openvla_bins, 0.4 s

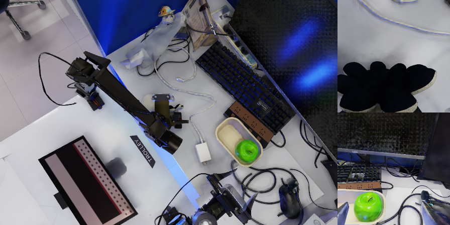R 229 215 748, 79 -57 21, 61 75 -27, 88. L 8 10 944, 29 -30 91, 95 3 -30, 46. Camera 960, -1 -25 -97

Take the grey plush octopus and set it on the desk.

80 75 113 153 52 108 255 133 110 72 78 144 139 2
